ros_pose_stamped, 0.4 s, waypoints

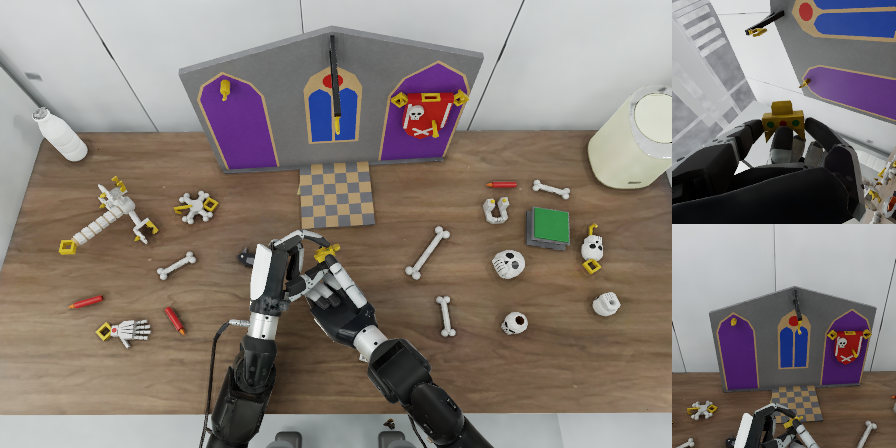R 414 15 128, 65 43 63, 59 23 -77, 40, tips -10 124 180, -7 185 173, -12 129 110, -34 125 105, -51 127 109. L 420 14 129, 22 -97 4, 78 20 59, 13, tips 51 139 168, 46 174 162, 41 131 105, 62 128 97, 78 128 96. Camera 149 0 849, 41 0 -91, -1 -100 0
right_pose: {position: {x: 0.4143, y: 0.0151, z: 0.1283}, orientation: {x: -0.392, y: 0.178, z: -0.479, w: 0.765}}
right_gripper: {position: 0.0396}
right_thumb: {thumb_x: -0.0099, thumb_y: 0.1245, thumb_z: 0.1795}
right_index: {index_x: -0.0071, index_y: 0.1850, index_z: 0.1734}
right_middle: {middle_x: -0.0123, middle_y: 0.1290, middle_z: 0.1104}
right_ring: {ring_x: -0.0341, ring_y: 0.1253, ring_z: 0.1050}
right_little: {little_x: -0.0508, little_y: 0.1270, little_z: 0.1089}
left_pose: {position: {x: 0.4202, y: 0.0143, z: 0.1288}, orientation: {x: 0.581, y: 0.378, z: -0.251, w: 0.676}}
left_gripper: {position: 0.0132}
left_thumb: {thumb_x: 0.0506, thumb_y: 0.1390, thumb_z: 0.1680}
left_index: {index_x: 0.0463, index_y: 0.1736, index_z: 0.1616}
left_middle: {middle_x: 0.0405, middle_y: 0.1313, middle_z: 0.1050}
left_ring: {ring_x: 0.0621, ring_y: 0.1280, ring_z: 0.0970}
left_little: {little_x: 0.0779, little_y: 0.1281, little_z: 0.0958}

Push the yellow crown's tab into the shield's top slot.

right_pose: {position: {x: 0.4143, y: 0.0151, z: 0.1283}, orientation: {x: -0.392, y: 0.179, z: -0.478, w: 0.765}}
right_gripper: {position: 0.0000}
left_pose: {position: {x: 0.4202, y: 0.0143, z: 0.1288}, orientation: {x: 0.581, y: 0.377, z: -0.252, w: 0.676}}
left_gripper: {position: 0.0336}
left_thumb: {thumb_x: 0.0522, thumb_y: 0.1335, thumb_z: 0.1693}
left_index: {index_x: 0.0480, index_y: 0.1792, index_z: 0.1630}
